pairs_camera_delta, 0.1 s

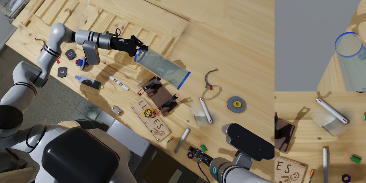R 221 219 477, 10 20 97, 84 51 -19, 64. L 32 -166 548, 98 18 1, -10 49 87, 4. Camera 763, -10 -20 -97

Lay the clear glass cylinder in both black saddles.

R: position x=+0 y=+0 z=+0 rotation rx=+0.0 ry=+0.1 rz=+0.0 | L: position x=+6 y=+23 z=-2 rotation rx=+5.4 ry=+5.2 rz=+4.0 grip=-4
